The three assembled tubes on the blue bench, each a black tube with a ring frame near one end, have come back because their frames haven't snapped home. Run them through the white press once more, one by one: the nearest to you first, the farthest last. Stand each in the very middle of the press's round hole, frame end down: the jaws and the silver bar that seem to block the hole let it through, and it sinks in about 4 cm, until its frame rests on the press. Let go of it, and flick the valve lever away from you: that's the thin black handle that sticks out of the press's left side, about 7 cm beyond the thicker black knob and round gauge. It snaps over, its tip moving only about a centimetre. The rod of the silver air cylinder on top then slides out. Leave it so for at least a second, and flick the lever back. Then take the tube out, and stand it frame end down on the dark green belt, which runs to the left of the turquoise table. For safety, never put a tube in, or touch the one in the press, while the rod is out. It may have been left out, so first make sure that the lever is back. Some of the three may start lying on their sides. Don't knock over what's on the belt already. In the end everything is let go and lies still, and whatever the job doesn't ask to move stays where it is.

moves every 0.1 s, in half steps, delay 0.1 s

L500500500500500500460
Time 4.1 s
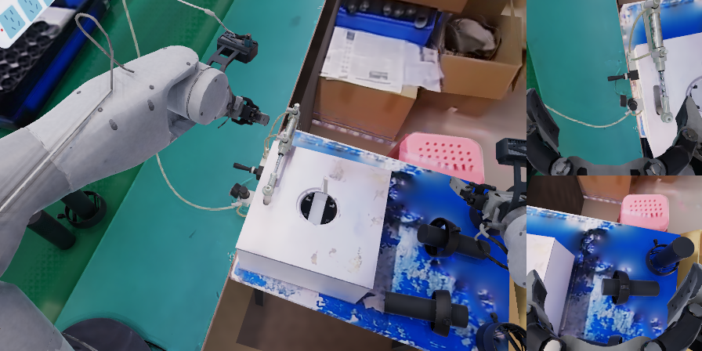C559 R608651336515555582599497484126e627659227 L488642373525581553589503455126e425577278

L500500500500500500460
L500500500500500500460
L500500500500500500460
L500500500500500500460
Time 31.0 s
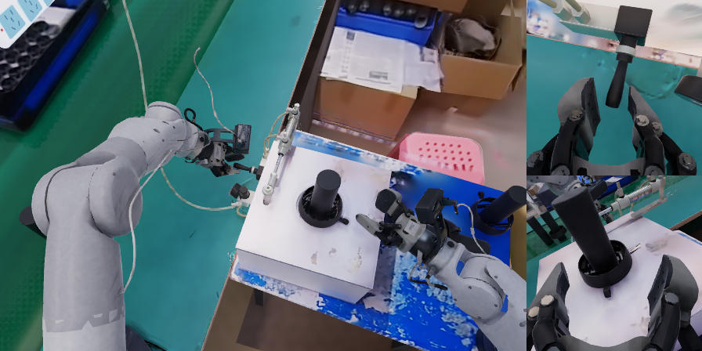C559 R556669333429502570567534566085e632649217 L485703376563577509494515401030e441609304

R544506487473522514500 L497500483
R545508489474522516500 L496500482
R544512487474522516500 L492500484
R546514486473522517500 L495504480
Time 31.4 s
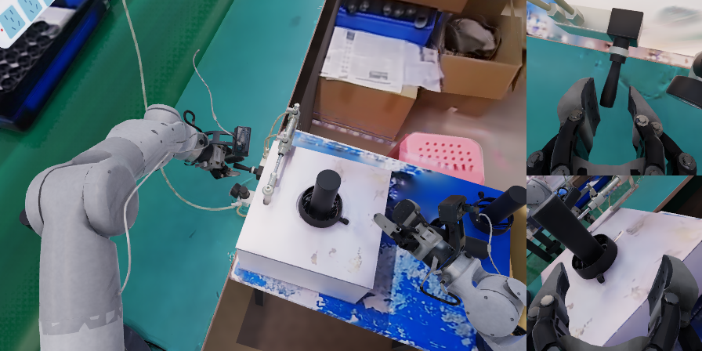C559 R566672331441509580571553546085e634648208 L485702374563577509495516402030e440607304

R544514487473522517500 L495504480
R545514489474522516500 L498504485
R542516488474522516500 L499502494
R542518488474522516500 L500504500
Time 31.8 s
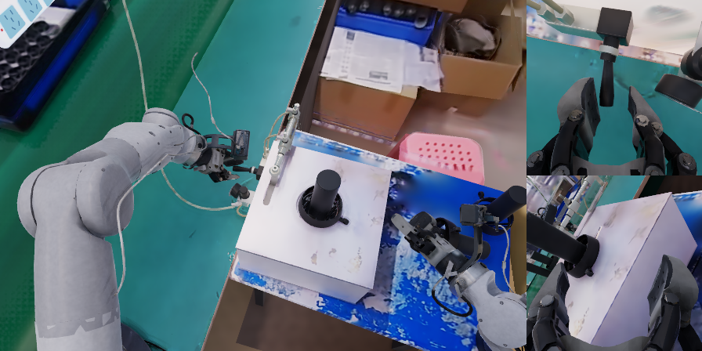C559 R576676328453520586570568522085e634648202 L485702372563577509495516402030e440605303

R542518488474522516500 L501504506
R545518489475522517500 L488488507e506494499
R545518489475522517500 L477466505e496480490
R543518490476522515500 L471446499501494497500
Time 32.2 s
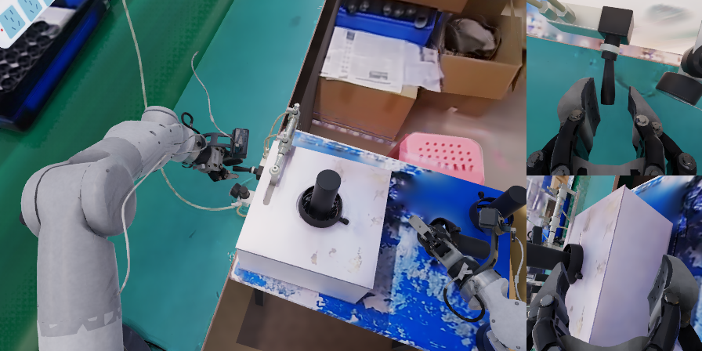C559 R585680326465531588562578497085e634647197 L483700373563577508494515401030e439604302

R539516490478520514500 L478432490500490493500
R525510494485514509500 L484446489499492494500
R527510495485514509500 L502450480499494494540
R535514493481518514500 L518448468498492492540
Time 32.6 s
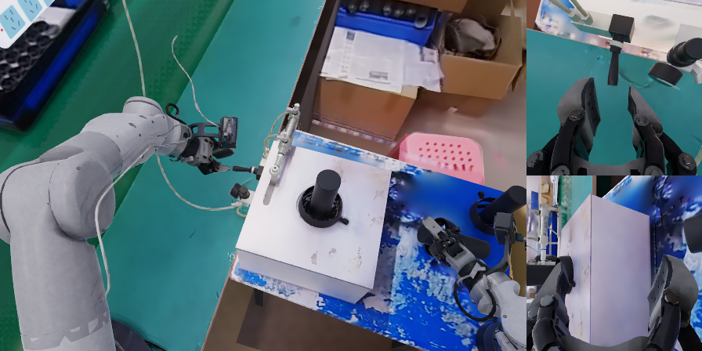C559 R592684324472541587554581478085e634647195 L480689370566574511500514401042e436596298

R530510496486514511500 L518454475498494492540
R532512495485516509500 L522460475499494494523
R540520492478520514500 L530462468496494493511
R542518493478520514500 L542456461498494492500
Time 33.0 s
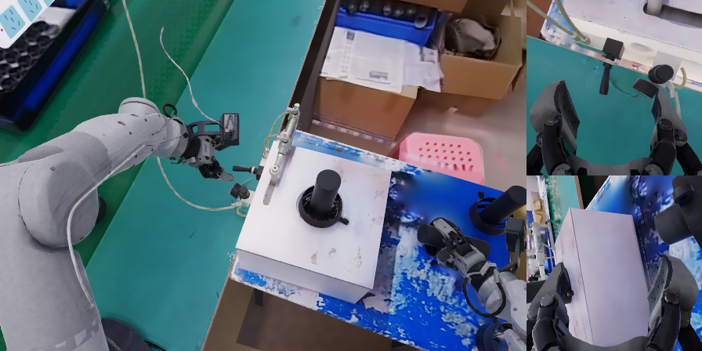C559 R599688322479551583542582460085e634646194 L485680365570571513506512401084e435588292

R540514497481518514500 L543458460498494492500
R531512497484516512500 L544462457498494492500
R527512498486514508500 L545462459499494494500
R518508498488510507500 L547464457497494495500
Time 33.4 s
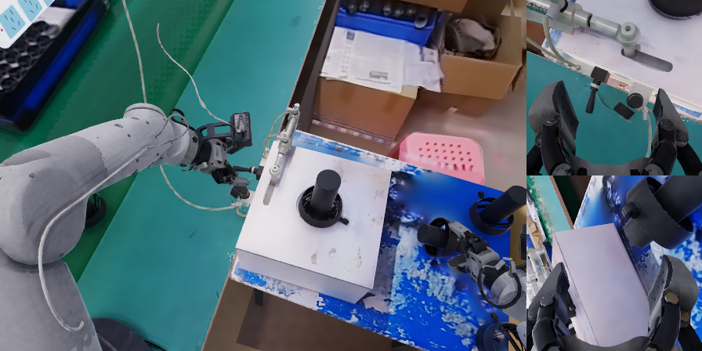C559 R606691321485560578530579446085e634646195 L494672357573567516512510401084e437580286

R514506501490508506500 L549464458499494494500
R513504502493506504500 L549468458498494492500
R510506501493506504500 L551468457498496492500
R510506501494506506500 L552468459499496494500
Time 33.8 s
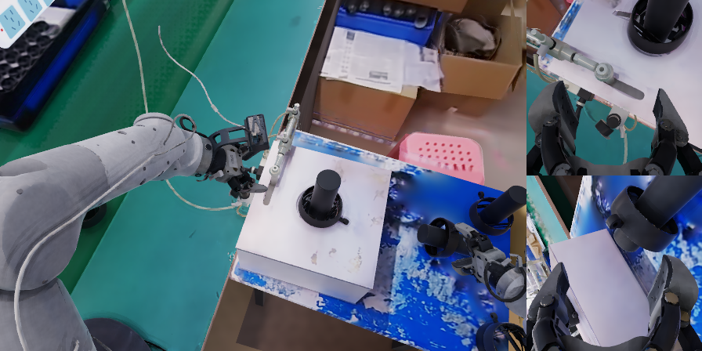C559 R610693320487565575523576439085e634646196 L503666349575563518518507402084e440574279

R508504502494504506500 L554468458499494494500e504476467
R509504499493504504500 L554470458498494492500e502480468
R507504500493506504500 L557472458498494492500
L560480464498494492500
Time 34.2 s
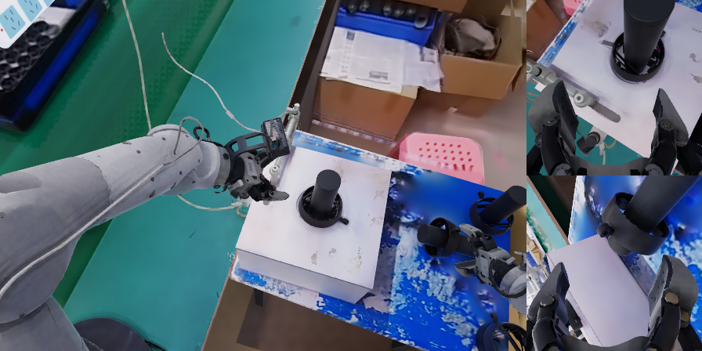C559 R612694320488568573518574435085e634646197 L514659342578559522524504403084e442570273

L564484463498494492500
R497498502 L561498477499494494500
R497498502 L558510488499494494500
R496498500 L547522497
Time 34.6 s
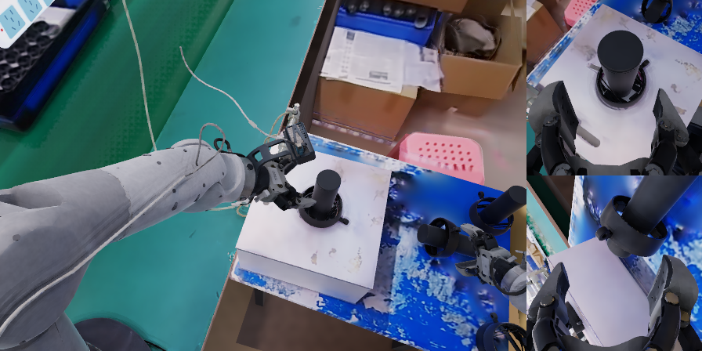C559 R612694320488568573518573434085e634646197 L526658339580555526530501405084e447569272

L538526500
L530522507
L527518507
L524514504
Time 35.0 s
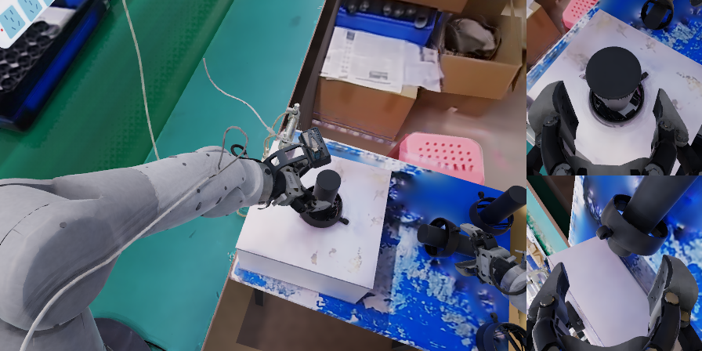C559 R612694320488568573518573434085e634646197 L532662339580555525530501405084e452571275

L521512504e505510516
L516510504e501510513
L514508503
L511508503
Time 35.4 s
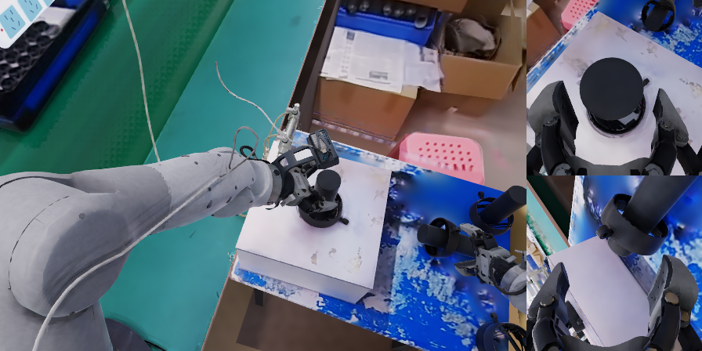C559 R612694320488568573518573434085e634646197 L535664340580555525530501405084e453573278

L513508502
L513508502
L514508503
L508506502
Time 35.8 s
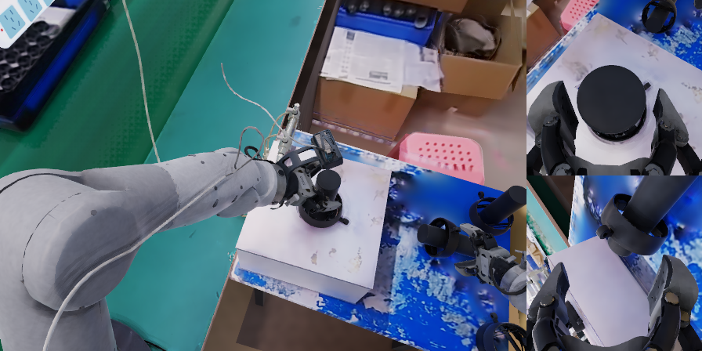C559 R612694320488568573518573434085e634646197 L537666341580555525530501405084e455574279

L504502500
hold
hold
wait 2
R512508500493506504500 L500502500500500500460
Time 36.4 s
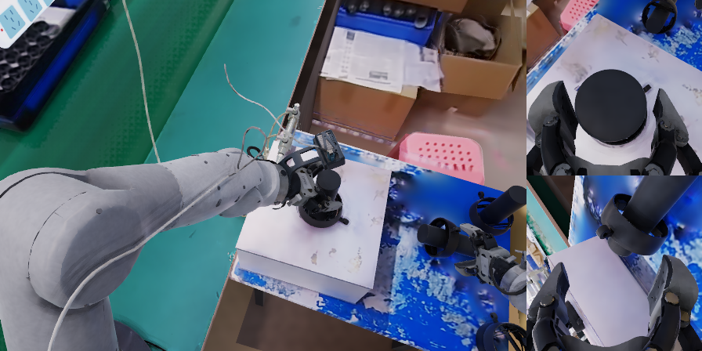C559 R612694320488568573518573434085e634646198 L538666341580555525530501405084e455574280

R525516499486510508500 L500502500500500500460
R539522499481518511500 L500500500500500500460
R545526501476522515500 L500500500500500500460
R544530503474522516500 L500500500500500500460
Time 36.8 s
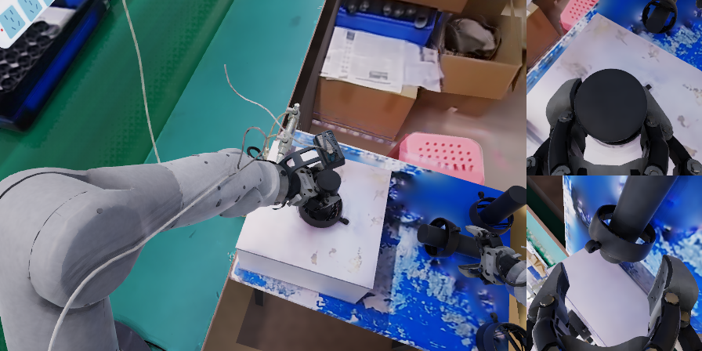C559 R617699319489576564504564424085e634646201 L538666341580555525530501405052e455574280

R545532505477524516500 L500500500500500500460
R542536507476524515500 L500478500
R537542510474524516500 L499456498
R520546518478520514500 L500430500
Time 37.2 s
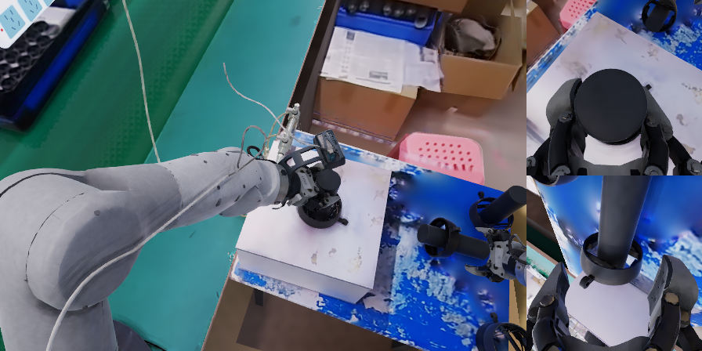C559 R624705321488585552484550415085e634645210 L537663341579556525530500405052e454573277

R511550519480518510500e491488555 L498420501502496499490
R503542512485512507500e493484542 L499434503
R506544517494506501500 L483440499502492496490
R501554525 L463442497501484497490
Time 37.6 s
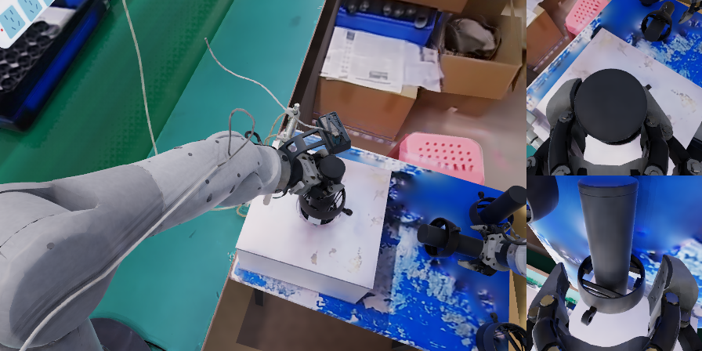C559 R625712325488588545474541413085e632645219 L536651341579555528533501406048e451568270

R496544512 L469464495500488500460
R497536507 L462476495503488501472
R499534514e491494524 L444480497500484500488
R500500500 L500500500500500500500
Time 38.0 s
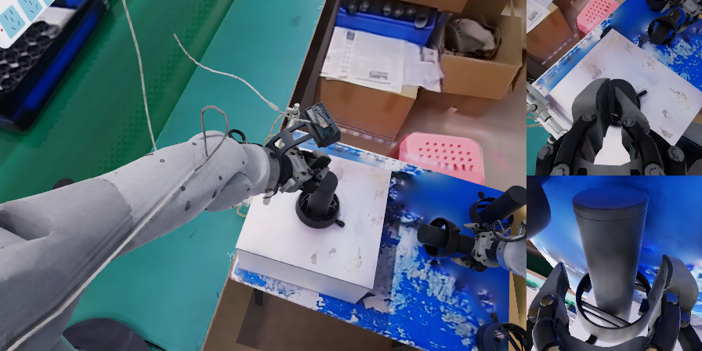C559 R624720329487588545473541413085e631645222 L528644340576555536542501409000e447565264

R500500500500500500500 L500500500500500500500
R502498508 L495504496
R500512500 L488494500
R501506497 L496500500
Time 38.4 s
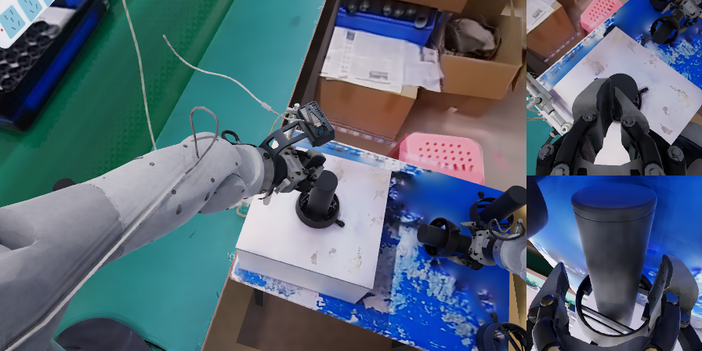C559 R623720329487588545473541413085e631644224 L529644340576555536542501409000e446564262

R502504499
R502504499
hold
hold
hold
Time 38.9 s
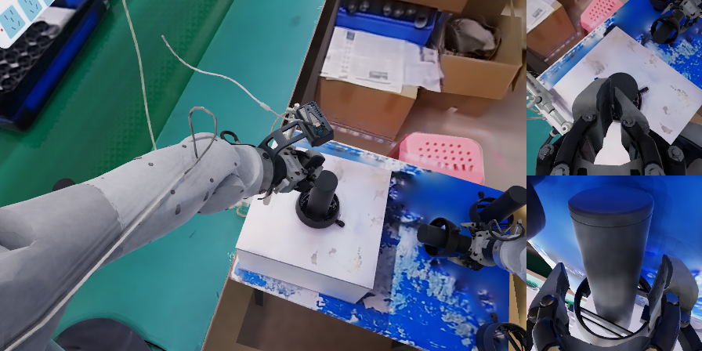C559 R624720329487588545473541413085e631644224 L528644340576555536542501409000e445564262

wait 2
L500500500500500500540
L500500500500500500540
L500500500500500500540
L500500500500500500540
L500500500500500500540
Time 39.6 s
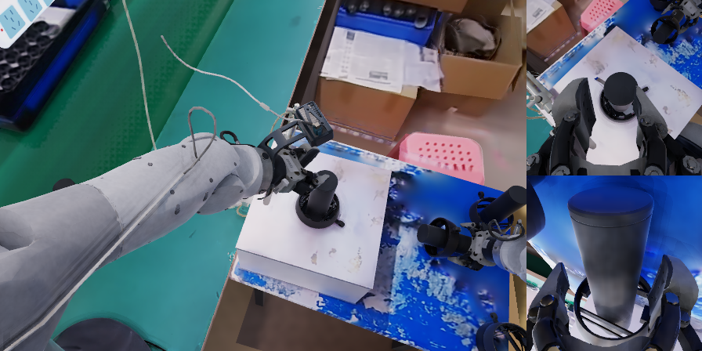C559 R624720329487588545473541413085e631644224 L528644340576555536542501409054e445564262

L500500500500500500530
L500500500500500500514
hold
hold
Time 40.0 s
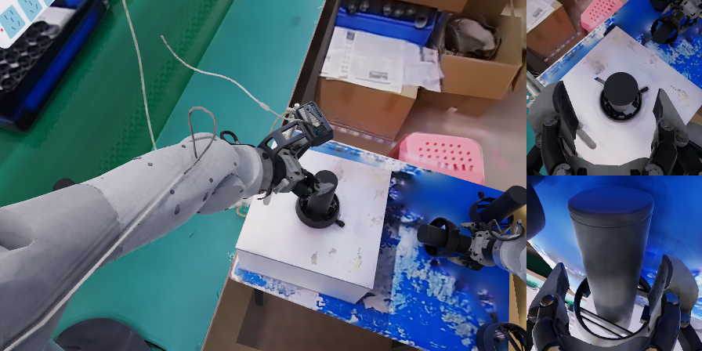C559 R624720329487588545473541413085e631644224 L528644340576555536542501409084e445564262

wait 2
L492516495500504500500
L484534489500508500500
L479556485497512499500
L479566485497514499500
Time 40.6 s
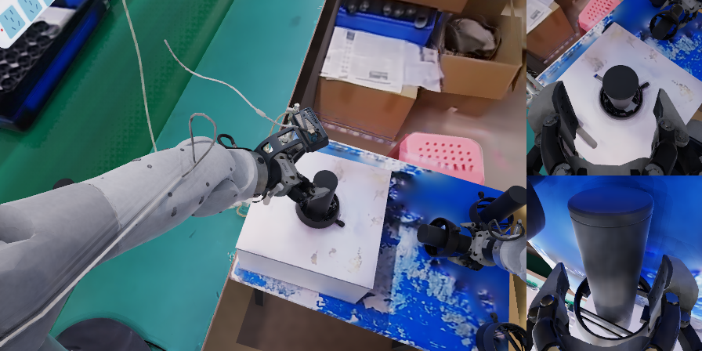C559 R624720329487588545473541413085e631644224 L526649338578554532537502407084e445566265

L493562493496512500500
L509552499496510500500
L525536506499506498500
L530528507
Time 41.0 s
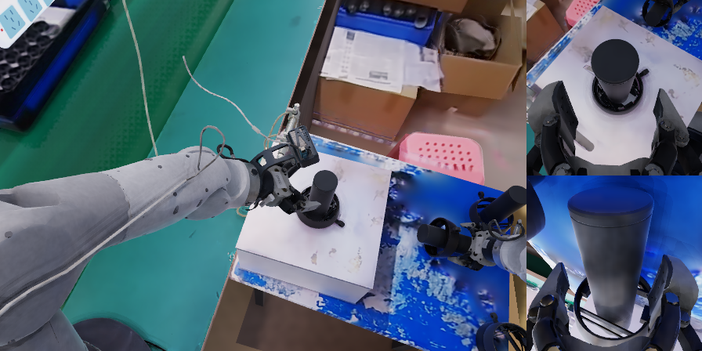C559 R624720329487588545473541413085e631644224 L526660338580554526531501405084e446569272

L529520506
L526516505
L522512505
L519510505
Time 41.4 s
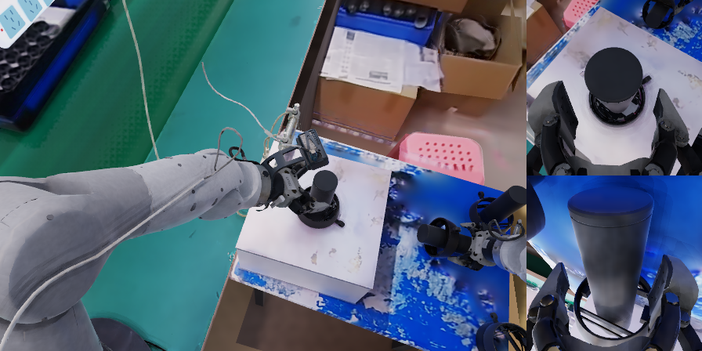C559 R624720329487588545473541413085e631644224 L531663339580554526531501405084e449572276

L516508504
L515508502
L515508502
L515508502
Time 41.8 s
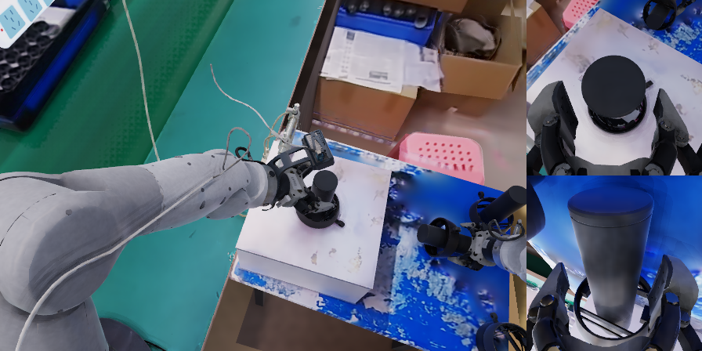C559 R624720329487588545473541413085e631644224 L533665340580554526531501405084e451573278

L515508502
L514508501
L510506501
L506502499
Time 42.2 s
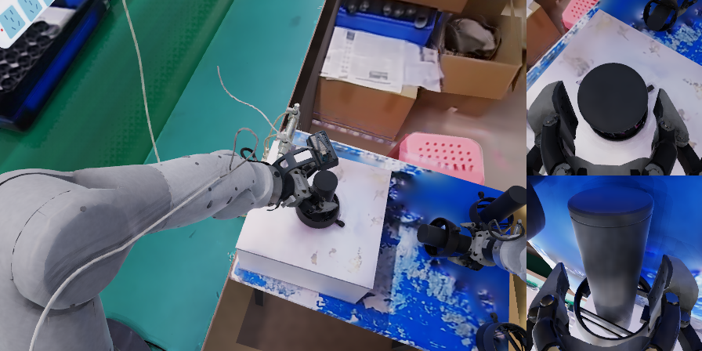C559 R624720329487588545473541413085e631644224 L535666341580555526531501405084e453574279

L504500500
L503500498
L503500498
L503500498
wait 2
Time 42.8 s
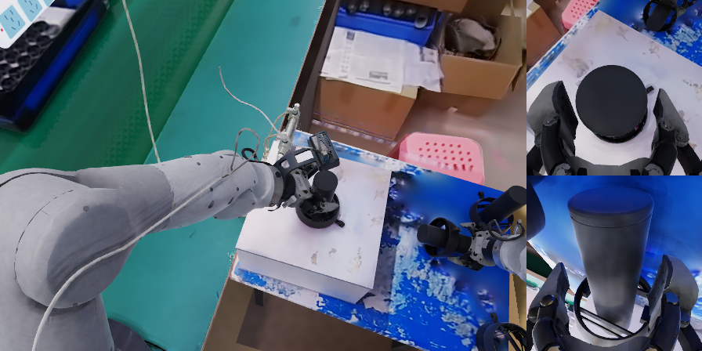C559 R624720329487588545473541413085e631644224 L536666341580554526530501405084e453574279

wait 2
R502506499 L503500501501502502500
R502512496497498499500 L504500500
R502512496 L504500500
R502504499
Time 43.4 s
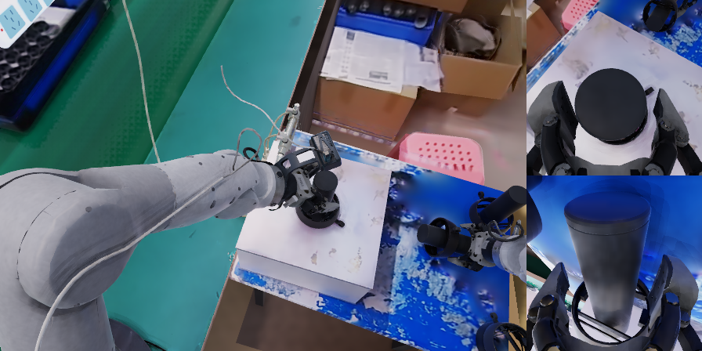C559 R624722329487589544474540412085e630645224 L536666341580555526530501405084e453574279

R500500500500500500460 L500500500498502501460
R499500498500500500460 L500500500498502501460
R499500498500500500460 L500500500500500500460
R500500500500500500460 L499502498500500500460
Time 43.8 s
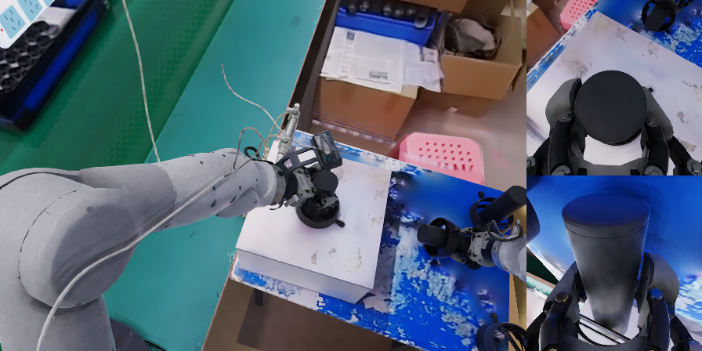C559 R624722329487589544474540412052e630645225 L537666341580555525529501404052e454574280

R500500500500500500460 L499502498500500500460
R502500499500502500460 L499502498500500500460
R502500499500502500460 L499502498500500500460
hold
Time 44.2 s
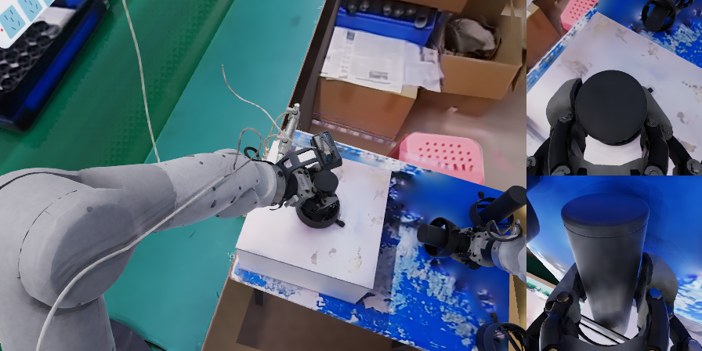C559 R624722329487589544474540412052e630645224 L537666341580554525529501404052e454574279

hold
R499480498501498497490 L500486500
R499460498502498496490 L500470500
R488430500511492487490 L504440502
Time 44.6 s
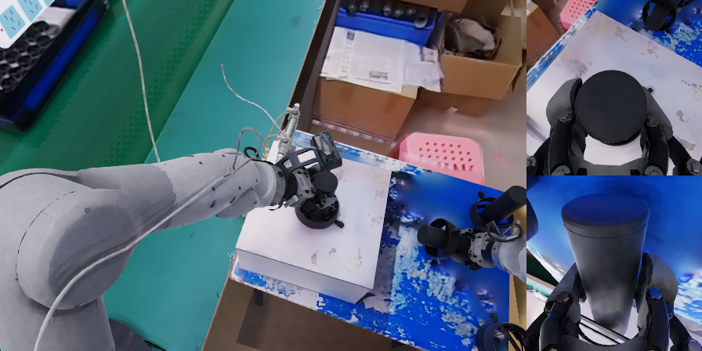C559 R624720327489589543475540412052e631643223 L536665340579556524529501404052e453573278

R476412503518488480490e512464462 L508418505
R458406507521482478490e510462466 L496408505503492498490
R450408507521480473490 L482408504502484496490
R451418509519482474490 L467430499502482496490
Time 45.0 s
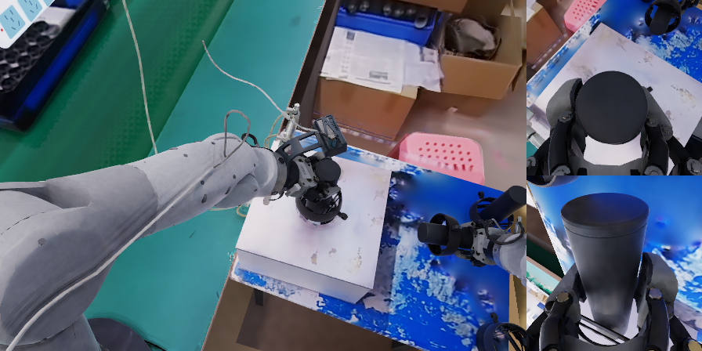C559 R618704328498585553492553416052e633638218 L534651340578556528534500406052e449568270

R451424509518482480490 L455452499503484498490
R463440509516486483490 L460470499502488499490e463488466
R463440509516486483490 L457472503501488497490e462492472
R457438510516486481490 L451476504501486497490
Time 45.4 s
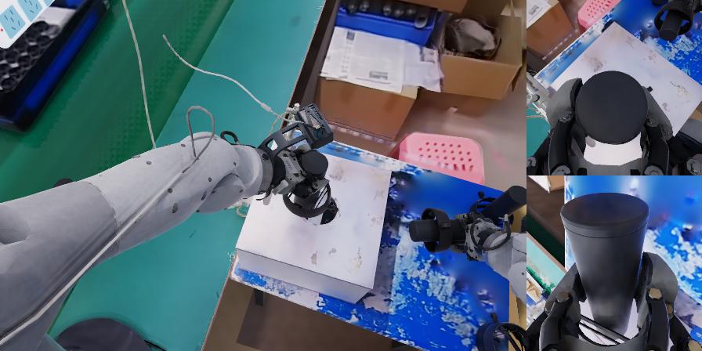C559 R610693329503579561509561421052e633635215 L526645339575556535542500409052e443564262

R461442510516488483490e498474501 L456480505503488498490
R460444511515486482490e497472502 L455482507502488496490
R455440511514484477490 L449484508501486497490
R459450509513486483490 L455484511502488499490
